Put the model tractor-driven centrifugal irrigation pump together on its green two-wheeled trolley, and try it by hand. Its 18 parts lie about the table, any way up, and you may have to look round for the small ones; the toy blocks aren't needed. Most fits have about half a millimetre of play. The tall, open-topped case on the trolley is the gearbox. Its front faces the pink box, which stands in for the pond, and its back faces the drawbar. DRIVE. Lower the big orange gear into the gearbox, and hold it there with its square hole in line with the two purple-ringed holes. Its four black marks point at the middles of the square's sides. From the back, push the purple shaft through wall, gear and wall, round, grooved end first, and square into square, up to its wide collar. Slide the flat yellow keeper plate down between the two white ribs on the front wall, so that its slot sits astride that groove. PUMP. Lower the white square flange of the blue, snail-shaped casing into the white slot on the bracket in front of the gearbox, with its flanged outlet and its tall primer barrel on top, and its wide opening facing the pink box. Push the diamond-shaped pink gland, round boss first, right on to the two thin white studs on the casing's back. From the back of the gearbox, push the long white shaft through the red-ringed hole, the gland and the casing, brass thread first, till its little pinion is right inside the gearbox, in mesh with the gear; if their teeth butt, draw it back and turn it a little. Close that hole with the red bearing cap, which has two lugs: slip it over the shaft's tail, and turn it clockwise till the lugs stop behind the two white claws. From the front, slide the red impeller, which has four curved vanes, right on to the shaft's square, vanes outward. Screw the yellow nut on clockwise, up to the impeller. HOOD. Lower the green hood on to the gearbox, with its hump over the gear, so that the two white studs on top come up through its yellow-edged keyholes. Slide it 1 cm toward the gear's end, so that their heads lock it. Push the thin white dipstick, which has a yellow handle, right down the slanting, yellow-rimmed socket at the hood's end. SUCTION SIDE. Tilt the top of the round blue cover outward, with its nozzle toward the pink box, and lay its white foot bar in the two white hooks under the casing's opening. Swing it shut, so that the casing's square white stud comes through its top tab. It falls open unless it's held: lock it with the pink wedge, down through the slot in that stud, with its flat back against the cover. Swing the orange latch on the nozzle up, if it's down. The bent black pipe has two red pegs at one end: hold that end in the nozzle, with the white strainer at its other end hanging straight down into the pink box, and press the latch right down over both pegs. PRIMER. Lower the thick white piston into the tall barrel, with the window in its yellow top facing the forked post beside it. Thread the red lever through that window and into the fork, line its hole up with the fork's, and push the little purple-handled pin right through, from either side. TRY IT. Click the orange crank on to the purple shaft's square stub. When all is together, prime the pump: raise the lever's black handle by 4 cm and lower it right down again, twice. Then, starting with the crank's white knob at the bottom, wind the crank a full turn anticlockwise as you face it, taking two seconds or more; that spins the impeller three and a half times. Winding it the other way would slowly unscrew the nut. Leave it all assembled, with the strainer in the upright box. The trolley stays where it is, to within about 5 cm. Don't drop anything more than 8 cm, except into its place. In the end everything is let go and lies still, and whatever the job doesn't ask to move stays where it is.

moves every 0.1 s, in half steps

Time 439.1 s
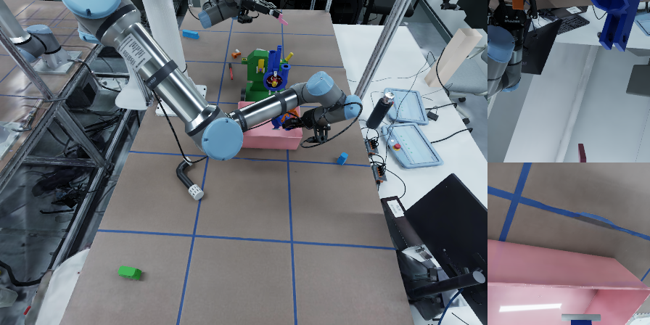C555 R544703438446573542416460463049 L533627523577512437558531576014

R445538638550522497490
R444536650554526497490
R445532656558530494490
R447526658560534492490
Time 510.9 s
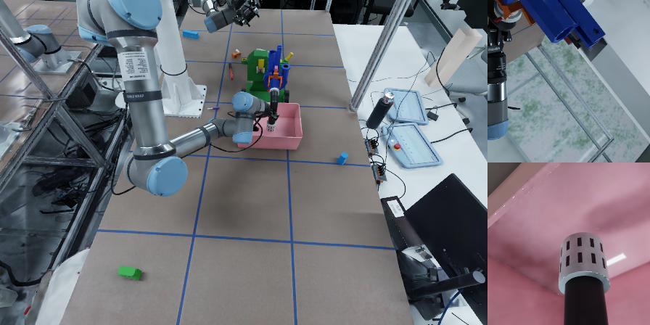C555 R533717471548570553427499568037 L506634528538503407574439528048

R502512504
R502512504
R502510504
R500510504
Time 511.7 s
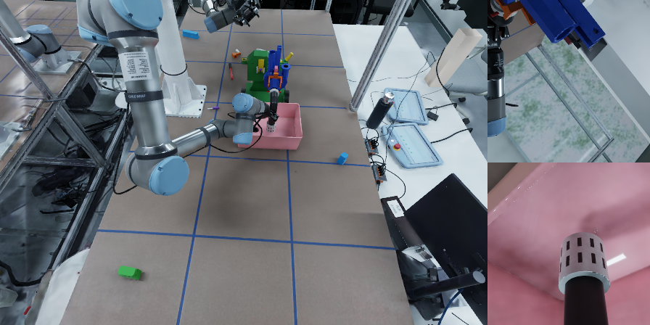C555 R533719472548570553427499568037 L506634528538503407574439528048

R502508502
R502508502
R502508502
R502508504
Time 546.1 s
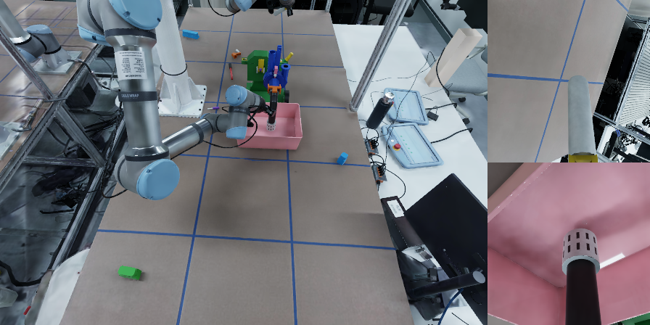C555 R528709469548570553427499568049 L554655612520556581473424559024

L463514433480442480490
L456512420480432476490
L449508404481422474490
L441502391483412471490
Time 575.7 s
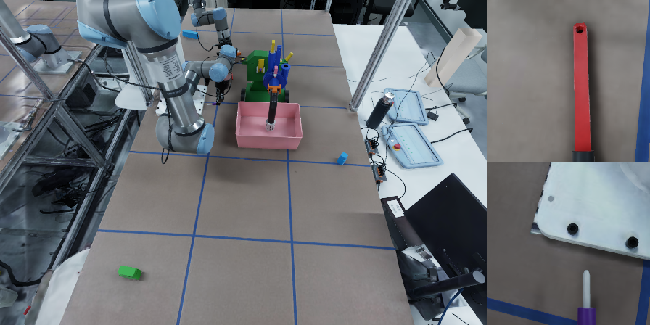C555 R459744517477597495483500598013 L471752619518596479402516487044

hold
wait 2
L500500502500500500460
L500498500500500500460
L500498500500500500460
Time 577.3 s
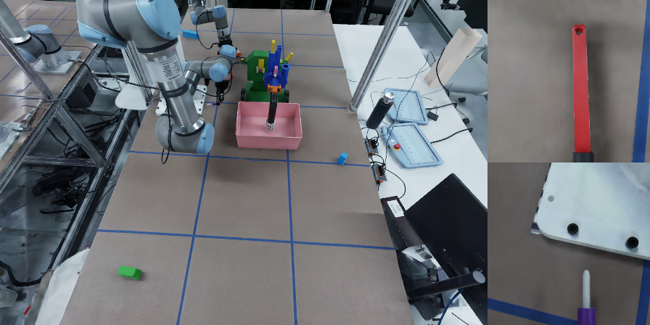C555 R459744517477597495483500598013 L471749619518596479402515487017

L500462500
L500474500
L500484500
L500492500
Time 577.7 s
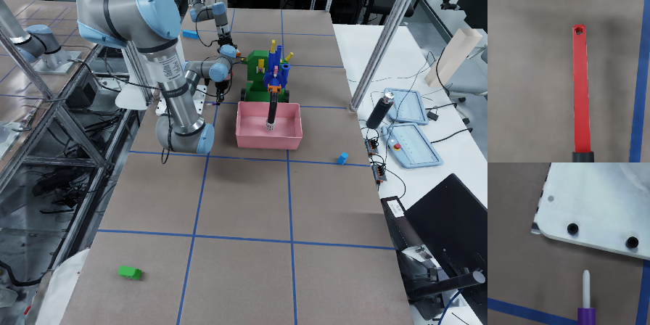C555 R459744517477597496483500598013 L471744619518596479402515487017

hold
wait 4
R510494501502504498490
R534478501503512490490
R570452499506524479490
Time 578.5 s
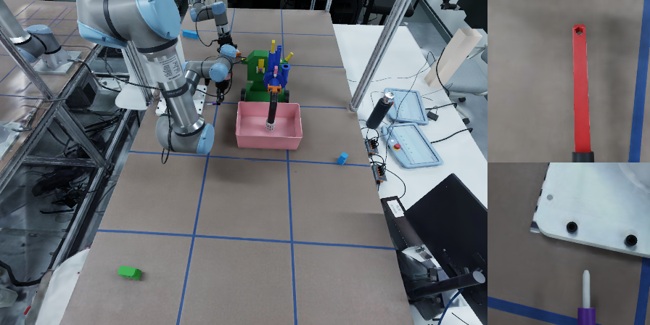C555 R461743517478598496484500599013 L471744619518596479402515487017

R614418495511540469490
R654382489518556458490
R689342482525572447490
R653368483520560458490
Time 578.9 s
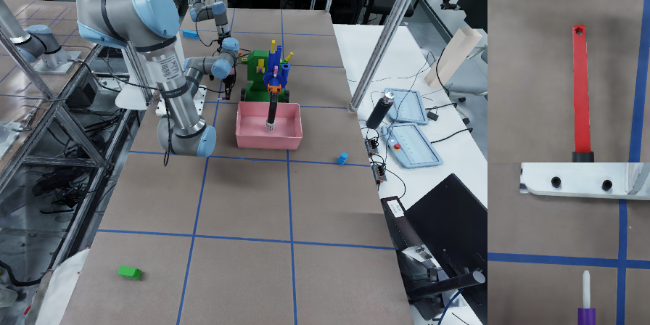C555 R477731516494600505505495600013 L471744619518596479402515487017

R668338474528568453490
R677306463535576450490
R642340468530562459490
R654304455538572454490
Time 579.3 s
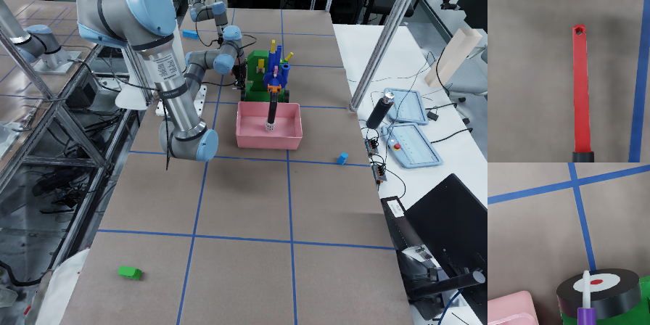C555 R497711513517597516530480593013 L471744619518596479402515487017

R655276443546578453490
R622316452539562462490
R623290440546568459490
R612276431550568459490
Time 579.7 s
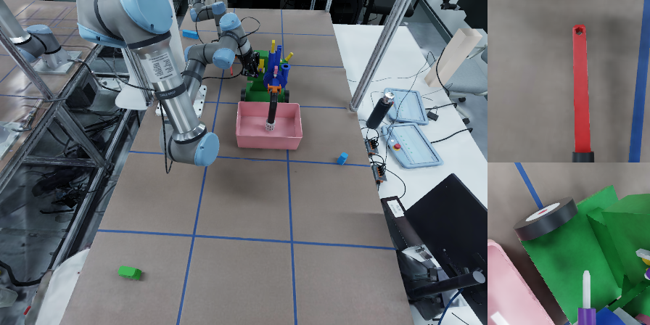C555 R513687507539589524549458576013 L471744619518596479402515487017

R585320444541554468490
R578310436545554468490
R566316435545550470490
R556328436543544472490
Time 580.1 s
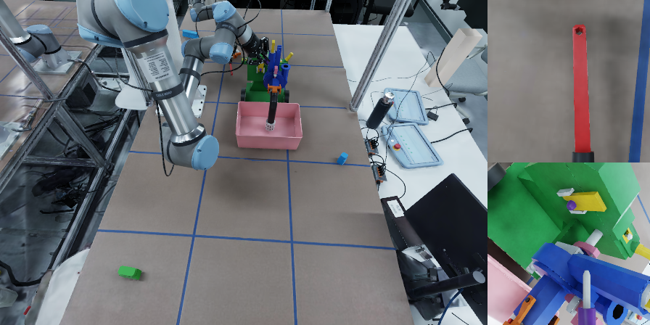C555 R523664499557577528557438553013 L471744619518596479402515487017

R543360448536536478490
R529404463525524486490
R516442476515514491490
R509468487508506495490
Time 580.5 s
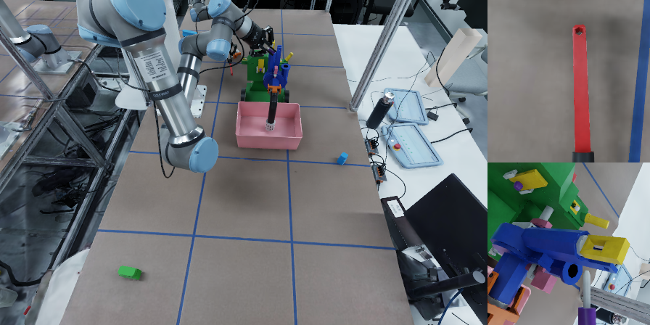C555 R527651494566569530558428538013 L471744619518596479402515487017

R503484494
R502492496
R502496498
hold
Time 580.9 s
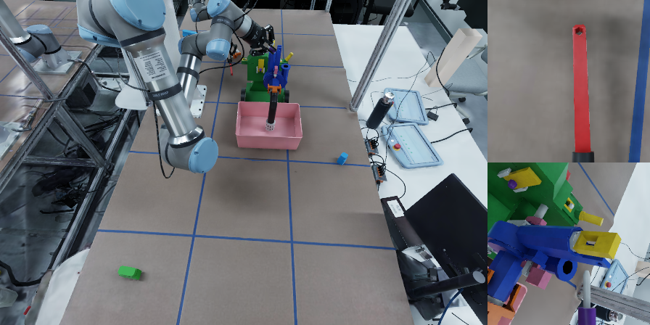C555 R528649494567568530558427537013 L471744619518596479402515487017

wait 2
L499494494498496500490
L501474474488488503490
L505442447476476504490
L508402415459462508490
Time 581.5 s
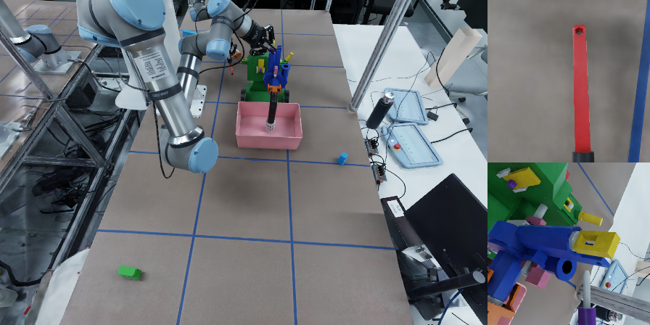C555 R528649494567568530558427537013 L471742617518596478402515484017

L511362388443448512490
L512326370429438519490
L509294365422430526490
L507272367415428532490
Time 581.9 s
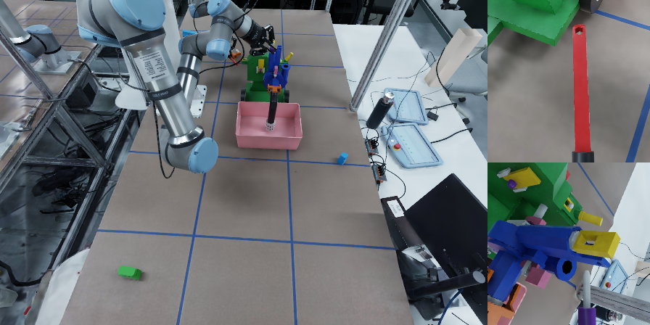C555 R528649494567568530558427537013 L473722601520587456410499457017

L504318399434446526490
L501314409435448530490
L500316420435454532490
L497314428435456534490
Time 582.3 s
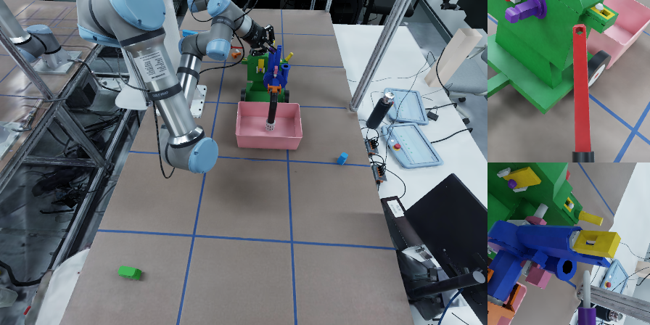C555 R528649494567568530558427537013 L473699588522574437423474442017

L496328440441462534490
L496362456454472526490
L498406474470482519490
L499444486483490510490
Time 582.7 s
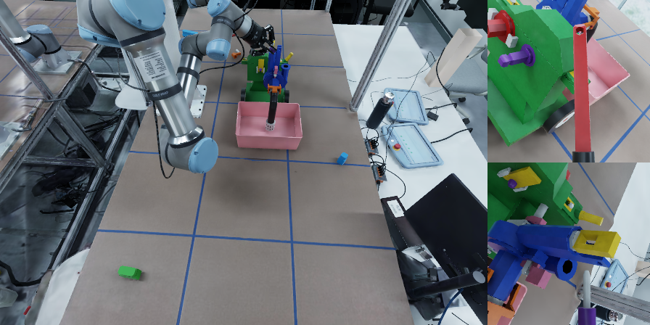C555 R528649494567568530558427537013 L472682582523563426435453440017

L499470494490494505490
L500486498
L502494500
hold
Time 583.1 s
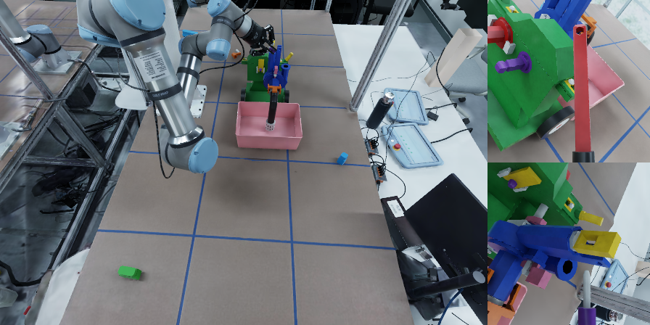C555 R528649494567568530558427537013 L472679582524561424437450440017

hold
hold
L501500494498498502490
L509502471489494507490
L520502438475488516490
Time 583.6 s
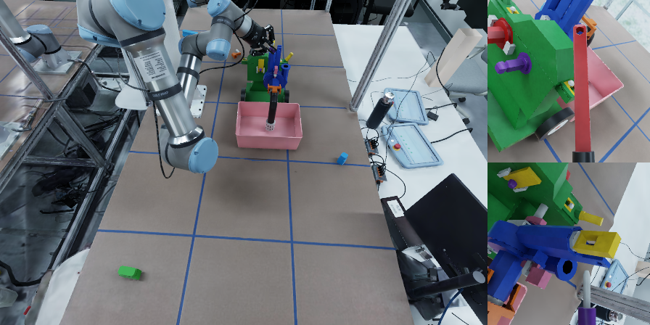C555 R528649494567568530558427537013 L473679581524560424439448440017

L532500396459480528490
L546492357442474540490
L555480322428472549490
L563462295419472558490
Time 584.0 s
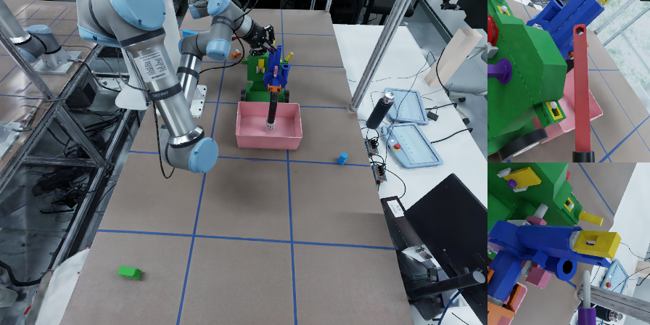C555 R528649494567568530558427537013 L477679565524546414453428449017

L567444279416476564490
L567424273414482567490
L563410279418488566490
L555402300425494559490
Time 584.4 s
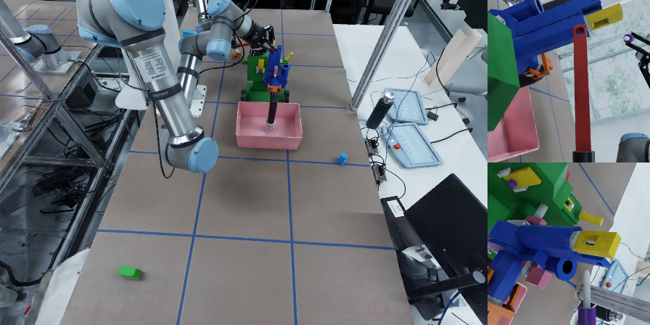C555 R528649494567568530558427537013 L485671539523520405480405476017

L546406331437498550490
L534424374453500539490
L522446417468502525490
L513468450481502514490
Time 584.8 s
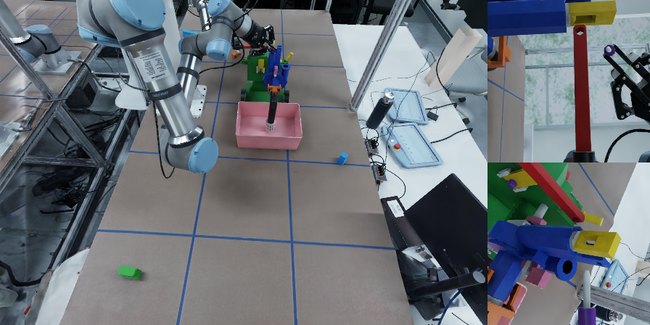C555 R528649494567568530558427537013 L489662522522502402498400497017

L507482473491500507490
L505492487
L503496494
L504498496
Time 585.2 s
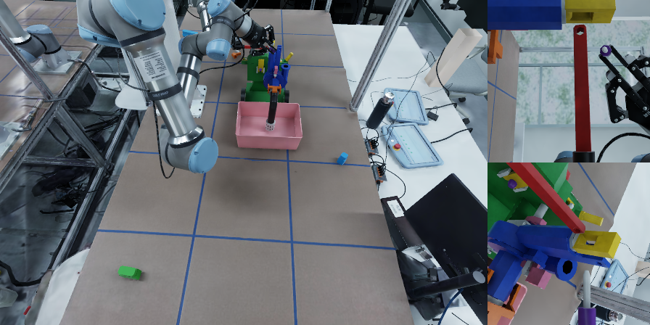C555 R528649494567568530558427537013 L490660520522500402500400500017

hold
hold
hold
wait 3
L498502502512502499490
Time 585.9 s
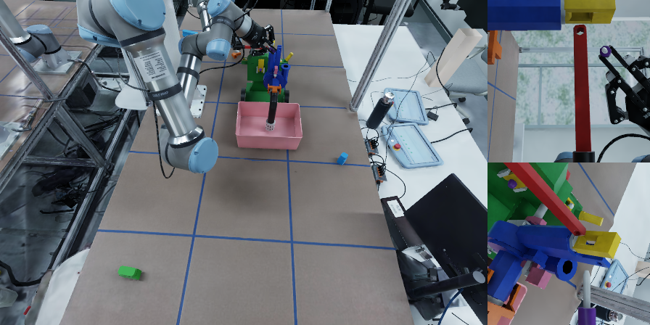C555 R528649494567568530558427537013 L490660520522500402500400500017

L498502502524502498490
L504500502524502498490
L512500503520502498490
L518500502512500499490
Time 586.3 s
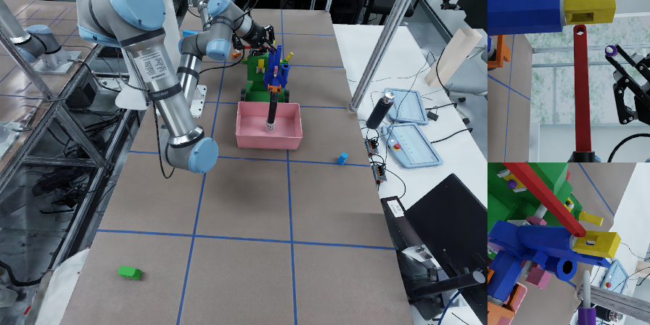C555 R528649494567568530558427537013 L491660520522508403499400492017

L522498502
L524498500
L526498499
L526500498
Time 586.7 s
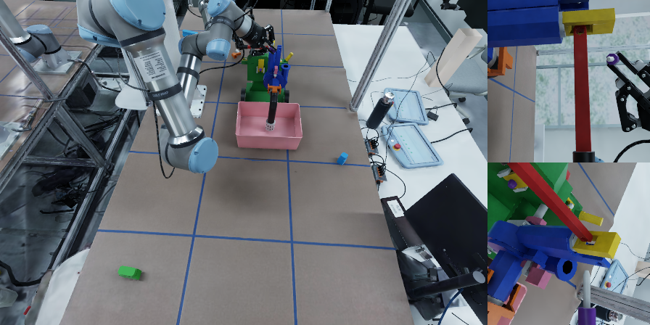C555 R528649494567568530558427537013 L494660520522510403499401489017

L526500498
L520498498
L520498498
L518498498
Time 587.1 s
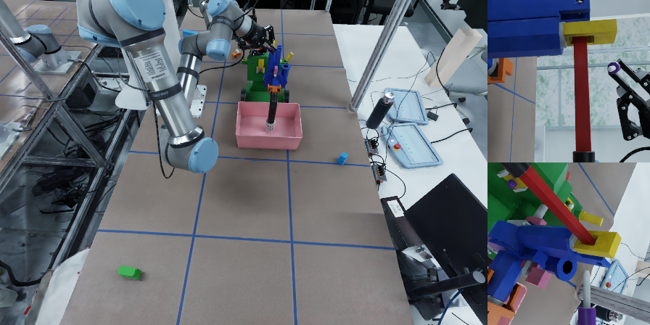C555 R528649494567568530558427537013 L496660520522511403499401489017

L516498498
L516498498
L514500499
L514500499
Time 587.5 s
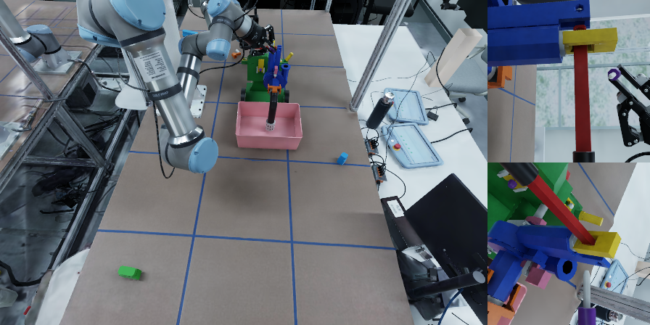C555 R528649494567568530558427537013 L499660519522511403499401489017

L512500499
L512498499
L510498499
L510498499
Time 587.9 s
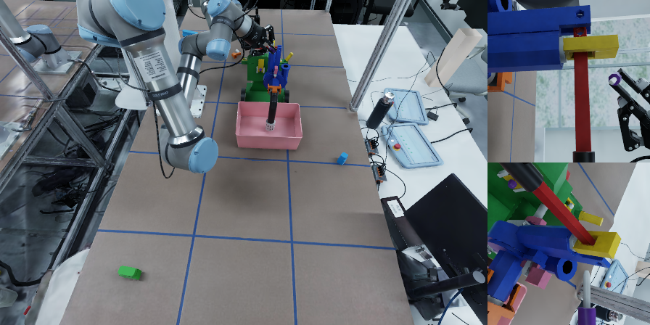C555 R528649494567568530558427537013 L500660519522511403499401489017

L508498499
L508498501
L508498501
L506500499
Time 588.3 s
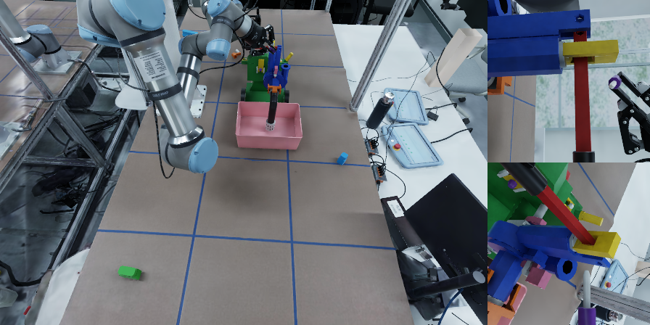C555 R528649494567568530558427537013 L501660519522511403499401489017

L506500499
L506500499
L506498499
L508498499
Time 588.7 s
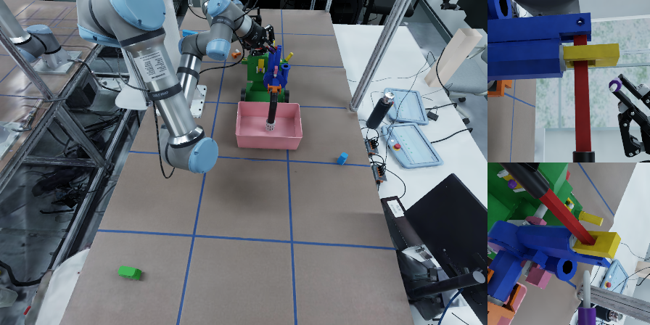C555 R528649494567568530558427537013 L502660519522511403499401489017

L508498499
L508498499
L506498499
L504500500
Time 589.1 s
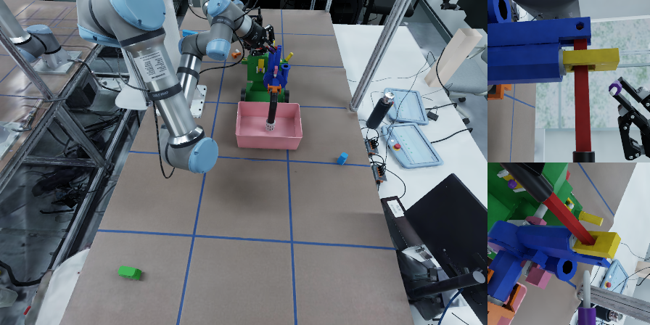C555 R528649494567568530558427537013 L503660519522511403499401489017

hold
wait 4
R504506504504506498490
R519518508512516495490
R534536515523532488490
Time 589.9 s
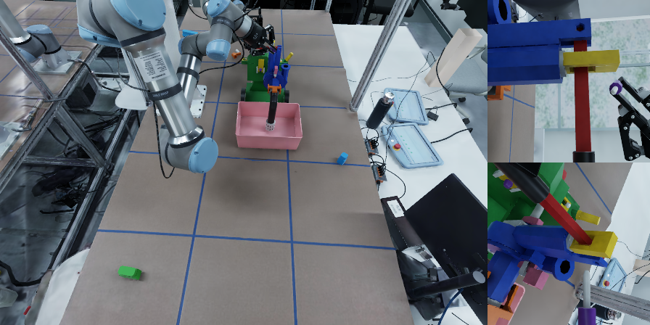C555 R529650494568567530558426534013 L503660519522510403499401489017

R546556520533546483490
R546566522542554478490
R540568520544552478490
R528556515538544480490
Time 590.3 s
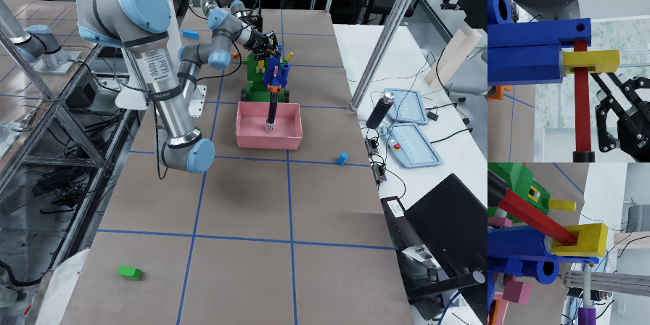C555 R534656497579557525556418511013 L503660519522510403499401489017

R517540508527530487490
R509526505517518492490
R504516502510510497490
R502510500504504498490
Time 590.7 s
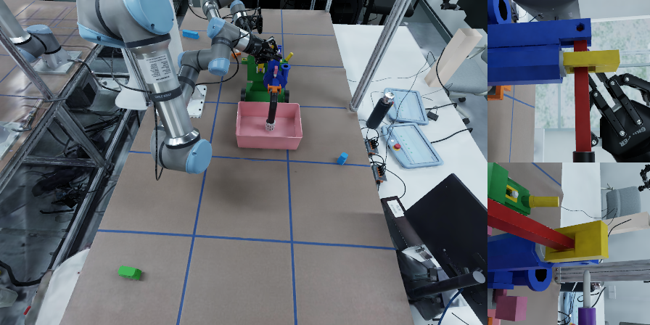C555 R536660497583551522553415497013 L503660519522510403499401489017

R500506500
R500506500
R498504500
hold
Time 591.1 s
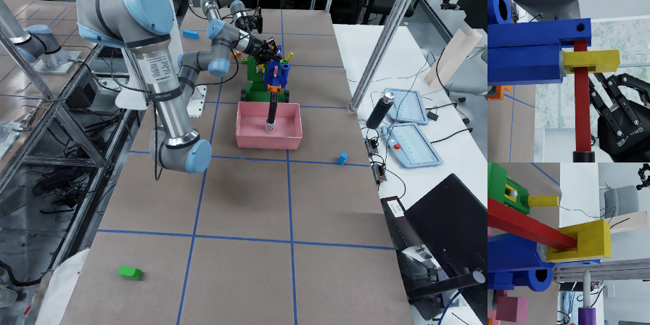C555 R536660497584550521552415497013 L503660519522510403499401489017

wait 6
R500498504
R501498506
R501498508
R501498510
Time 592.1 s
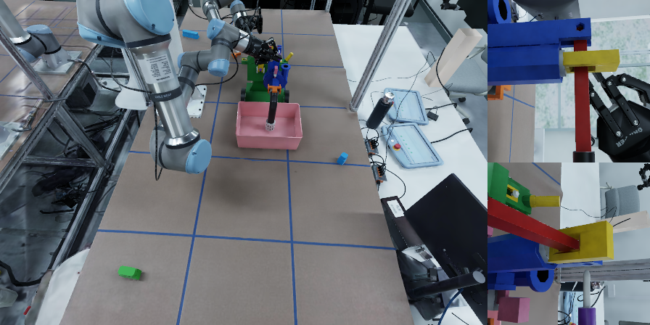C555 R536661498584551521552415497013 L503660519522510403499401489017

R501498510
R501500510
R501500510
R501500510
